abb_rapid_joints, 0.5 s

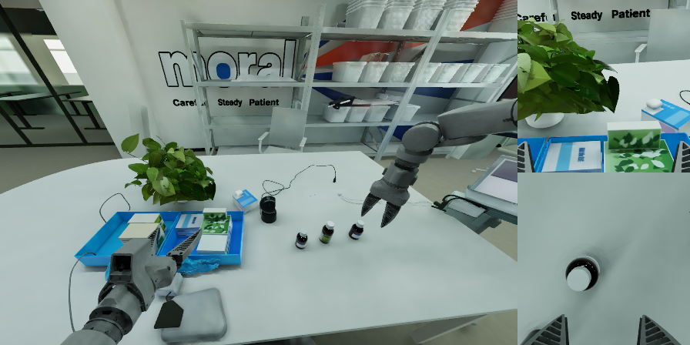R joints 91 -55 -172 -90 -168 -29 -53, 461 -431 172, -1 0 -100, -77 -64 1, 60. L joints 127 -3 -9 -164 -4 16 -6, 354 265 231, 95 1 -33, 0 -100 -3, 119. Base. Camera 49 24 658, 83 -1 -55, 0 -100 1
T_ROB_R: MoveAbsJ [91.4,-54.6,-172.2,-89.7,-167.7,-29.3,-53.1], vmax, fine, tool0;
T_ROB_R: g_MoveTo 59.7;
T_ROB_L: MoveAbsJ [126.8,-3.4,-8.9,-163.8,-4.3,15.8,-5.8], vmax, fine, tool0;
T_ROB_L: g_MoveTo 119.0;
Set_base [0.0,0.0,0.0];

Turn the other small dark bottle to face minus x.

T_ROB_R: MoveAbsJ [91.7,-54.6,-172.2,-89.8,-167.7,-29.3,-53.1], vmax, fine, tool0;
T_ROB_R: g_MoveTo 60.2;
